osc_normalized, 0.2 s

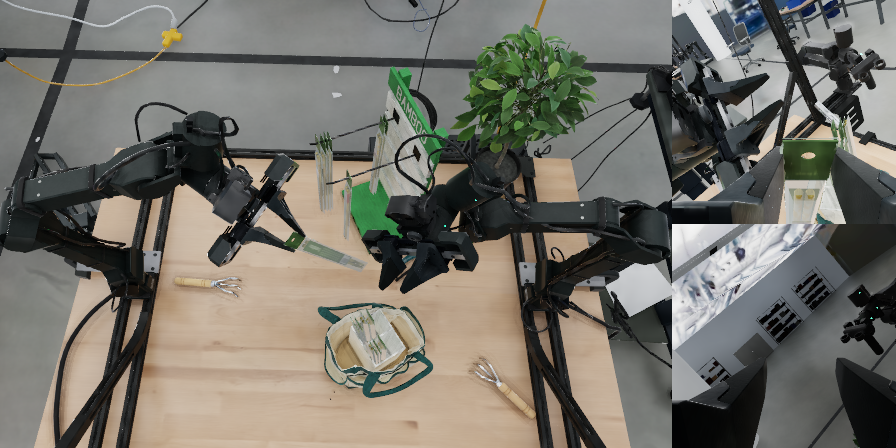R -95 -82 391, -85 50 15, 29 69 -66, 36. L -36 68 412, -53 -82 -22, -72 57 -40, 23. Camera -292 1 1032, 42 1 -91, 3 -100 0

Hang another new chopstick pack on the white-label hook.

[0.002, -0.023, -0.190, 0.121, -0.141, -0.187, 0.09, 0.267, 0.050, -0.131, 0.225, 0.193, 0.379, 0.68]
